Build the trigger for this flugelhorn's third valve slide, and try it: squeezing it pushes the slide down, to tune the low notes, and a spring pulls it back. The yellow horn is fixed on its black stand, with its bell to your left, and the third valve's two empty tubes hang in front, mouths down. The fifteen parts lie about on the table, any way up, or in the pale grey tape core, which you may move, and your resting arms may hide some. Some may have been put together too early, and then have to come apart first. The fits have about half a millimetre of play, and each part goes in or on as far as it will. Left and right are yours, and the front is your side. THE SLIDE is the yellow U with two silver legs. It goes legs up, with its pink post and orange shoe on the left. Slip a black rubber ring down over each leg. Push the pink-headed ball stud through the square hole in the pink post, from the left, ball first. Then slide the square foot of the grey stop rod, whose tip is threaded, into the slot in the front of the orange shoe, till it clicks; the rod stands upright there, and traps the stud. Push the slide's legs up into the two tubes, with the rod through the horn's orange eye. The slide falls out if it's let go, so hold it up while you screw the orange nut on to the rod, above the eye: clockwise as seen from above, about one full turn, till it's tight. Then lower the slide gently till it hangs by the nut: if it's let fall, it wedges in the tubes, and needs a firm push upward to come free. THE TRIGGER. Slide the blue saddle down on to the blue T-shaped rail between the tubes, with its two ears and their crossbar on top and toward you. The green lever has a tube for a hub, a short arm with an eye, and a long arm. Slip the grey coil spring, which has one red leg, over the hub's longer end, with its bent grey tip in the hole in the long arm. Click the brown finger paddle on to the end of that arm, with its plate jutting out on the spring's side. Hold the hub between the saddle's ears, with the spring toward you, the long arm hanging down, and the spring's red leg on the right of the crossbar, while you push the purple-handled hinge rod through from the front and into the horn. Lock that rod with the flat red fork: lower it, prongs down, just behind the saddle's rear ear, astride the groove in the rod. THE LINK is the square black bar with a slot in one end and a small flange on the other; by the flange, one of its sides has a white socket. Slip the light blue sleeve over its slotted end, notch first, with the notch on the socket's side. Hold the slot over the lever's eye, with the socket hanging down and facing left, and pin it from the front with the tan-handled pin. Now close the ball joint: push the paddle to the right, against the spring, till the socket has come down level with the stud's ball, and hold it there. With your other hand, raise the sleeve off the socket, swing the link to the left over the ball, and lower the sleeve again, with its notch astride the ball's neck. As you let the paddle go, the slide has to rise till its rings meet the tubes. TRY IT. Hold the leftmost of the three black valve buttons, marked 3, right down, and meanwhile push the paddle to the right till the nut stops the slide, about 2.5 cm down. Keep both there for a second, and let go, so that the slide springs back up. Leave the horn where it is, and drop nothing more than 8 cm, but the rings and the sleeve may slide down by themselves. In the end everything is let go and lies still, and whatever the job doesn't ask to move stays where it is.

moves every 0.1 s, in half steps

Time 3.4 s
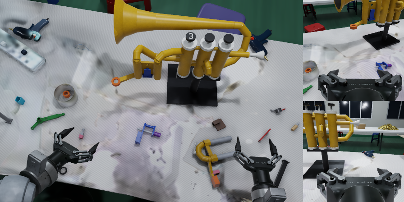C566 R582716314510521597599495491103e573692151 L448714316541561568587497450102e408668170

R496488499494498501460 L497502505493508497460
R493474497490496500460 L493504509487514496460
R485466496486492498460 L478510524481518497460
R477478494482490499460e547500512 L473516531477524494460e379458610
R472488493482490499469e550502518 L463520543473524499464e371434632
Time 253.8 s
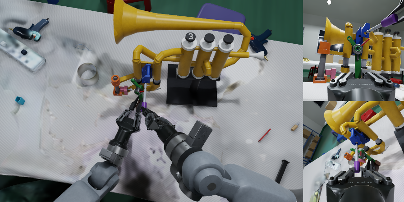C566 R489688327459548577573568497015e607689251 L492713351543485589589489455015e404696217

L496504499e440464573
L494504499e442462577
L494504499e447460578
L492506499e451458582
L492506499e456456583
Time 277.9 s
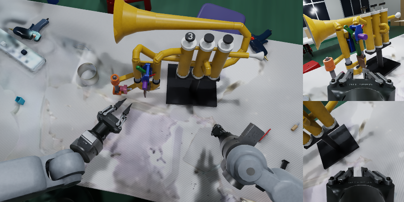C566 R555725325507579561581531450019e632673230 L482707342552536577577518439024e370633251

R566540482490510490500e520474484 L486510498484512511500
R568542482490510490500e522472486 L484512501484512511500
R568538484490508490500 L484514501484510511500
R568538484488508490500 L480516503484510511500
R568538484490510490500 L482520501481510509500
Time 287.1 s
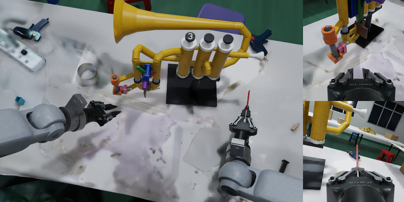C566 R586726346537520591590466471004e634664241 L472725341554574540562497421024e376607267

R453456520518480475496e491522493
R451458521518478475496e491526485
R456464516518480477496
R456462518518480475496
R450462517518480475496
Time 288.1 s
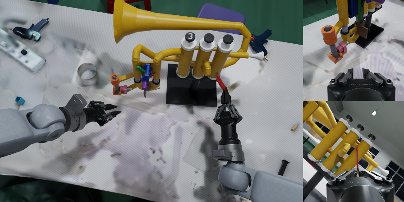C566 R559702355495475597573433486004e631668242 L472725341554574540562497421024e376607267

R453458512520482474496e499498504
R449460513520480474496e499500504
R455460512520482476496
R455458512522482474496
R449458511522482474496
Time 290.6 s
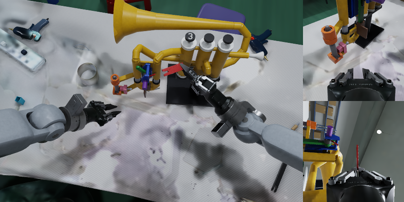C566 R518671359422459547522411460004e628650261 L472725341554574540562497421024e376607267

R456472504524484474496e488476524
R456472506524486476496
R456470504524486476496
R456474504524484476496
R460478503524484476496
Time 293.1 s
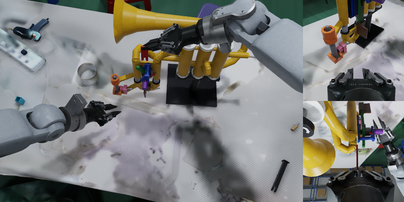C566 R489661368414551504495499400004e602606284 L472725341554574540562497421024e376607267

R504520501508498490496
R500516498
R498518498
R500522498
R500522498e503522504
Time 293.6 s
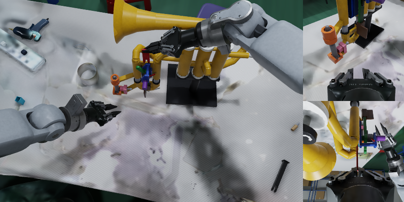C566 R490666368416554505496503400004e601607284 L472725341554574540562497421024e376607267

R500518498e505524503
R498514500
R500512500
R500508502
hold
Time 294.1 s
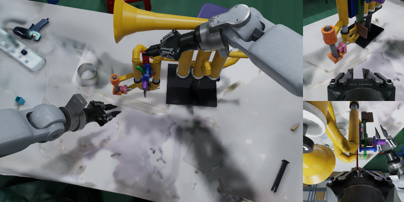C566 R489668368416554505496503400004e602610284 L472725341554574540562497421024e376607267

hold
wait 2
R501504496500500502496
R503506491501500506496
R503510491
R503514495
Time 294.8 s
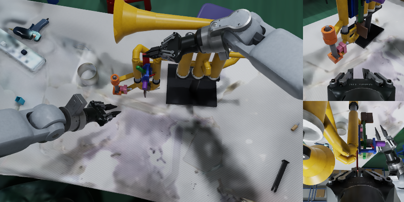C566 R490669367415552505496503400004e604611284 L472725341554574540562497421024e376607267

R502508498
R502506500
R502506500e506516499
R502506500e506518499
hold
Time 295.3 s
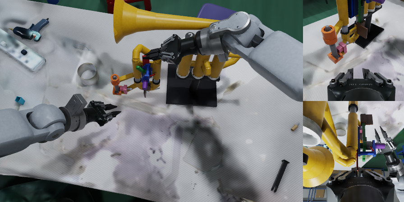C566 R490671367415552505496504400004e604614284 L472725341554574540562497421024e376607267

R502500500
hold
R502502500
R500502500
R500504500
hold
R500506500
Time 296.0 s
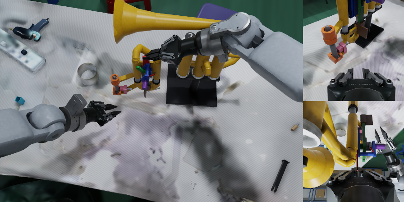C566 R490672367415552505496503400004e604614284 L472725341554574540562497421024e376607267

R500508500e502516502
R500512500e502520502
R500514502
R500512502
R500506500
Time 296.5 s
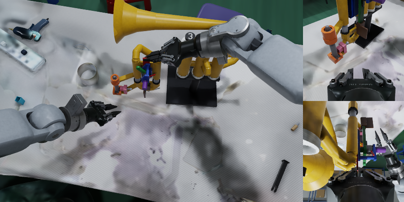C566 R490675367415552505496503400004e605617284 L472725341554574540562497421024e376607267

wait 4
R500502500
R500504502500498498496
hold
hold
hold
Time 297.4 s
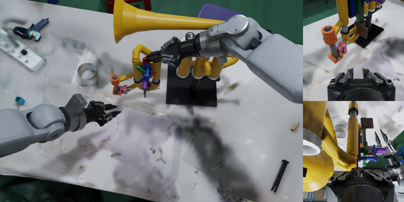C566 R490675367415552504497503400004e604617285 L472725341554574540562497421024e376607267

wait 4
R500500500500500500514
R500498498500500500510
R500498498500500500507
hold
hold
hold
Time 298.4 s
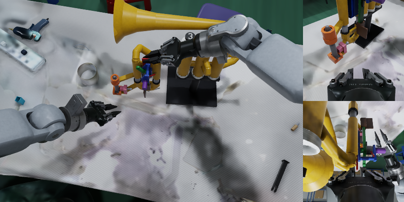C566 R490675367415552504497503400013e604617285 L472725341554574540562497421024e376607267

R518488499 L490492479497502509514
R536478498 L481484459497506517514
R558480494502504500500 L470482455496510525510
R567488486500506500500 L454490457493512530500
R548496486 L467492475495508519500
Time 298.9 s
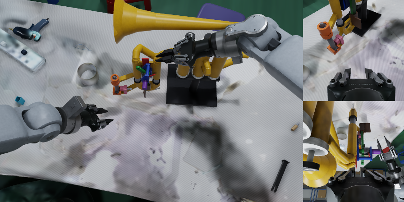C566 R501671366415552507494504400013e612615279 L464723333542584534557505418038e382591266

R543510480500504500500 L464498482495506519500
R548522471500506500500 L450504480493508528500
R547522476 L459500489496508521500
R542522474500504500500 L462500494498508521500
R547526469500506500500 L446506493495510527500
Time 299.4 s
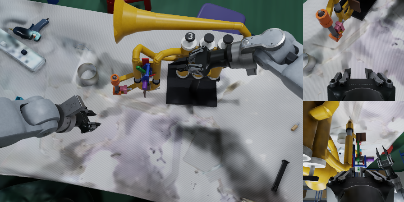C566 R511675361415552510490504401013e621615272 L454724330528592528551511414038e387583267

R545522476e539518465 L459502497496508521500
R542522474500504502500e535520466 L456504502496508521500
R545526470500504502500 L443508500495510527500
R543526476 L456504504498508523500
R540526475498506500500 L456506506498508523500
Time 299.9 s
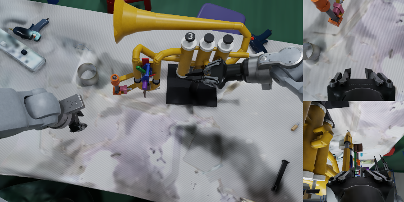C566 R525682355416553515485504401013e631618262 L440726329508597522540517410038e395576272

R547528469500506502500 L444510506495510527500
R542528474 L455508508496508521500e547478535
R540528475498506500500 L455508510496508521500e556478539
R547528469500506500500 L441512510495510527500
R544526474 L453508510498508523500
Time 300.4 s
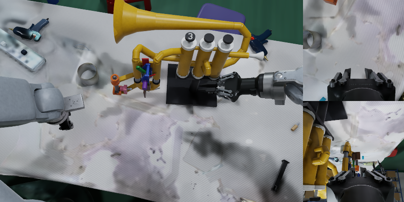C566 R537689348417552519480504402013e637621252 L426729330488598518529521406038e407572281

R541528477498504500500 L455510510498508521500
R545530470500506500500 L443514512495510527500e572494552
R542528474e521520460 L453510512496508523500e576492550
R540528475498506500500e519522460 L454510516496508523500
R546528472498506502500 L440516515495510527500
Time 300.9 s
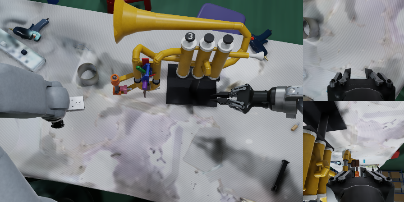C566 R548695342418552523475504403013e642624243 L412733332469594515517522404038e420573292

R541524477 L454512516496508521500
R540528475500504500500 L456512518496508521500e573516546
R548530471500506500500 L445514522495510527500e593526555
R544528474498506500500 L452512516496508523500
R540528475500506500500 L450514517496508523500
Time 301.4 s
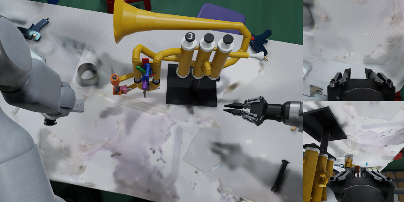C566 R558702337419552527471503404013e645626234 L401736336453587514507520402038e434578302

R546530472500506500500 L441516524495510527500e573548546
R542530474 L455514522496508521500e574542538
R542528474500504500500 L454512526498508523500
R550532473500506500500 L444518528497510527500
R545532476498506500500 L457516522496508521500
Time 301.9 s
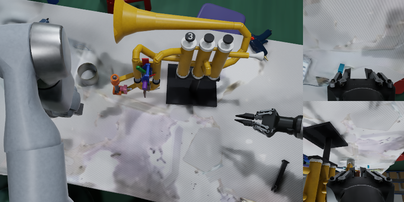C566 R570709330420552531466504406013e647628225 L386741341435575515495515401038e449592312

R543530476500506500500e504516467 L456514528496508523500e553562525
R550532471500506500500e506516462 L447518536495510529500e562582528
R547528476498506500500 L460518529496510523500
R545526480500506500500 L461518535498508521500
R545528476500506500500 L459520542496510525500
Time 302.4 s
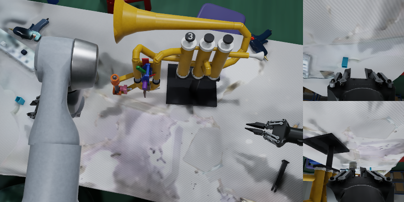C566 R581715325422552535462504408013e648630218 L375745348422560517485509402038e458609317

R546532474498508500500 L464520541496510521500e536580510
R533524480500506500500 L479516540497506517500e531564505
R526518485 L486512539498504514500
R522516488500504500500 L492512534500506510500
R521512490 L493508528499506508500
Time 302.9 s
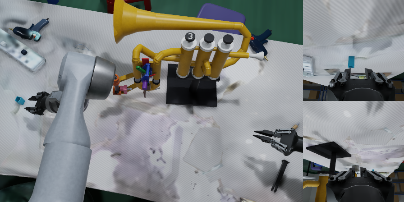C566 R588720320423552538458504409013e649631214 L369749355416550520480504402038e464624319

R517512491498504500500 L494506521499504508500
R513508494 L497506519499502506500
R511508494 L497504517
R511506494 L497504517501504504500
R509508494500502500500e500508488 L498504514499504504500
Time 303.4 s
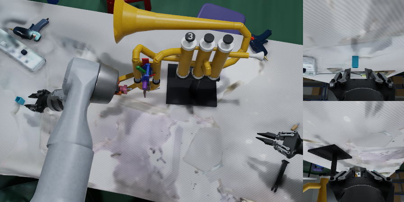C566 R591722319424552539457503410013e649631213 L368751359414547521478502403038e464629319

R509508494e500508486 L498506511499502504500
R508506497 L500502512
R506502499 L501502506
L501498504
hold
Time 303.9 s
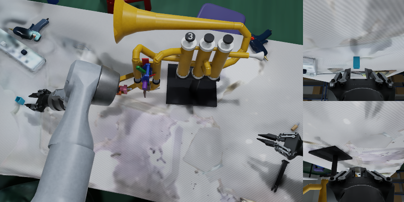C566 R592723319424552539456503410013e649632212 L367752360414546521477502403038e464632319

hold
L479514508
L464528512500502498500
L457530510
L475514510
L483512509
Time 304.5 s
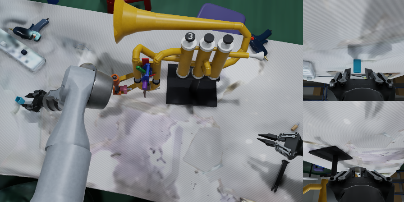C566 R592723319424552539456503410013e649632212 L361757363414546522476502403038e460637319

L479512508
L476512502e474512501
L483510505500502498500e478506500
L489512504
L490510504
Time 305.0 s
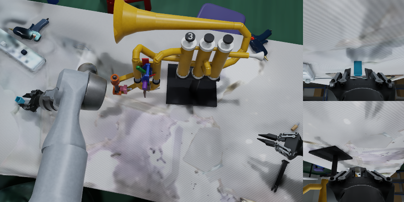C566 R592723319424552539456503410013e649632212 L357759364415547522476502403038e456640318

L488506502
L488506502
L486508502
L488506502
L494502501500500500463
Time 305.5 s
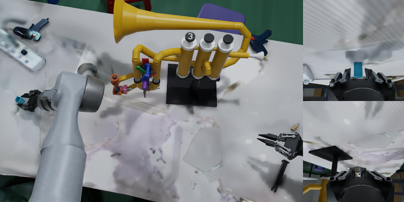C566 R592723319424552539456503410013e649632212 L354761364415547522476502403032e454642318

L498500498500500500463
L498500498500500500474
L498500498500500500480
L498500498500500500480
L500500498500500500480
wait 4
L502474500
L502448500500500498490
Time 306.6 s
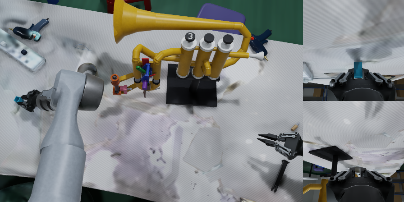C566 R592723319424552539456503410013e649632212 L354757364415547522476502403022e454638318

L531452493496500487490
L557474478492500475490
L561486475492500477490
L560492473492500479490
L571498474492502479490e491432493
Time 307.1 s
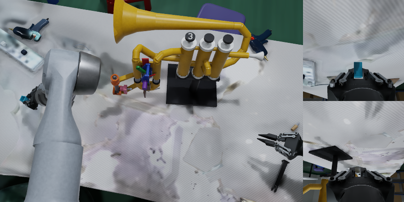C566 R592723319424552539456503410013e649632212 L366752360424562520476501403022e456620319

L575494475494502479490e486430492
L549500477495498485490
L549500477494500487490
L563500475493500483490
L575498475495500481490e480446487
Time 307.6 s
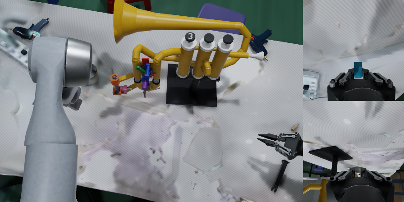C566 R592723319424552539456503410013e649632212 L383750355435575517476501403022e454606317

L550500483496500487490e474464490
L549502479496500487490
L563500477495500483490
L575498475495502481490
L550500481496500487490e474472488
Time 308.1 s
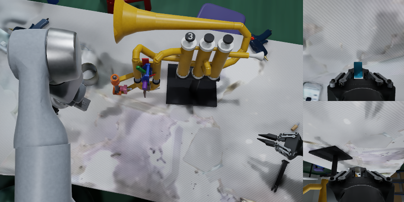C566 R592723319424552539456503410013e649632212 L398750350446583514475500403022e451597314

L551502481494500487490e468476489
L563500477495500483490
L577498478495502481490
L548500482496500489490
L550502481496500489490
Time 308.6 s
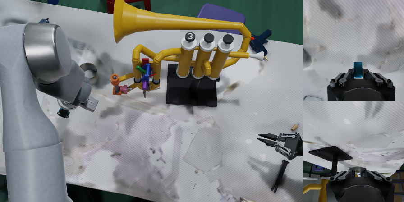C566 R592723319424552539456503410013e649632212 L411750345457590510475499403022e446591312

L563502477495500483490e476482490
L575500475495500481490e471480487
L548500484496500487490
L552500483496502487490
L561500479495502485490
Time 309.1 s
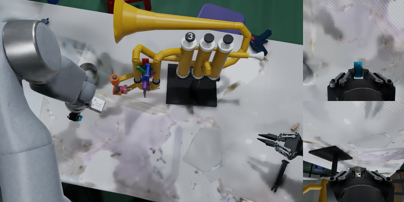C566 R592723319424552539456503410013e649632212 L426750340470595507474499403022e442588309

L576500473493500481490
L550500481496500487490
L548500484496500489490
L563502479495500485490
L577502476495502481490
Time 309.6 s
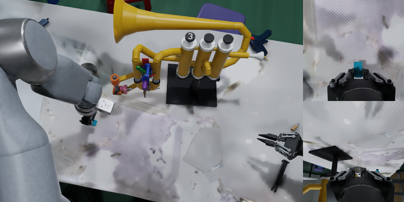C566 R592723319424552539456503410013e649632212 L442750334483598503474498403022e440586308

L550500483496500487490
L550500483496500487490
L561500479495500483490
L572502473495500481490
L550500483496500489490
